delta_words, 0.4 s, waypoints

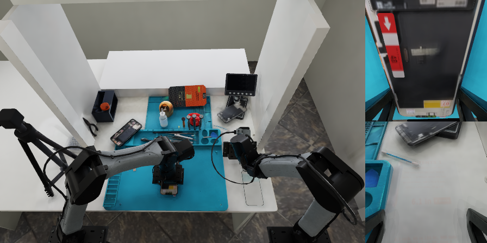R 209 875 483, -4 63 77, 100 4 2, 90. L -78 875 312, -1 99 -11, 100 0 -4, 69. Camera 907, -2 82 57, 100 3 0

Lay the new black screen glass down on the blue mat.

R right 11 down 17 near 3 tipnear 2 cw 1 tipright 3 close 5 L left 7 down 13 away 3 tipnear 1 ccw 2 tipleft 1 close 7
